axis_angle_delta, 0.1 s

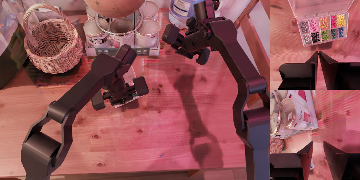R 573 -157 118, 40 41 -82, -24 -82 -52, 23. L 401 39 55, 3 -14 -99, 23 -96 15, 3. Camera 53 17 788, 47 -2 -88, -5 -100 0

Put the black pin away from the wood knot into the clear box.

right gripper: 2.4
left position: 3.2 0.5 -1.2; rotation: -0.28 0.20 0.94 9.1; gripper: 0.0
